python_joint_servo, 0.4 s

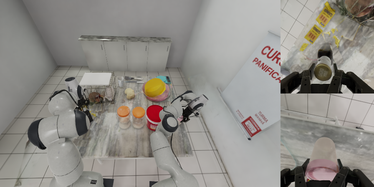R joints -162 -83 99 -77 89 72 17, 613 -466 75, -11 41 -90, -96 -27 0, 71. L joints 3 16 20 -109 -7 123 -15, 567 476 223, 0 0 -100, 65 -76 0, 50. Camera -71 -50 1129, 70 1 -72, 5 -100 3
right.servo_j([-2.832, -1.446, 1.726, -1.344, 1.547, 1.250, 0.293])
right.gripper.move(0.071)
left.servo_j([0.046, 0.279, 0.351, -1.911, -0.116, 2.155, -0.262])
left.gripper.move(0.050)

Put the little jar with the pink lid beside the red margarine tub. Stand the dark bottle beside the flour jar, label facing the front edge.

right.servo_j([-2.811, -1.445, 1.728, -1.368, 1.556, 1.270, 0.324])
right.gripper.move(0.050)
left.servo_j([0.055, 0.304, 0.348, -1.890, -0.125, 2.158, -0.236])
left.gripper.move(0.015)
